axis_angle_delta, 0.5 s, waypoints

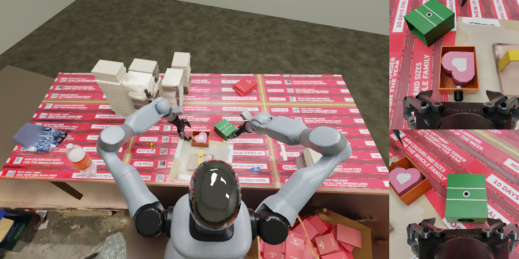R 584 -157 80, 36 36 -86, 70 -71 0, 100. L 570 104 75, -3 -50 -87, -100 6 0, 101. Camera -154 36 1192, 56 3 -83, 3 -100 -2

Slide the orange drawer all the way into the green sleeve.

right position: 0.9 -0.9 -0.1; rotation: -0.05 0.01 -1.00 2.1; gripper: 10.1
left position: 0.0 0.0 0.0; rotation: 0.06 0.06 1.00 0.4; gripper: 10.1
